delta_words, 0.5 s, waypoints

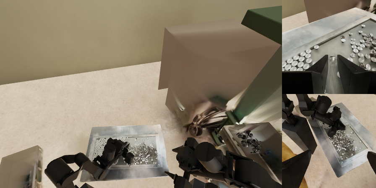R 109 571 160, -68 66 33, 44 1 90, 86. L -100 836 336, 51 47 72, 82 0 -58, 13. Camera 847, -1 74 67, 100 2 0

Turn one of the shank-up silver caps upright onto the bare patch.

R right 0 tipaway 0 L right 4 up 12 away 5 tipnear 23 tipleft 16 open 1
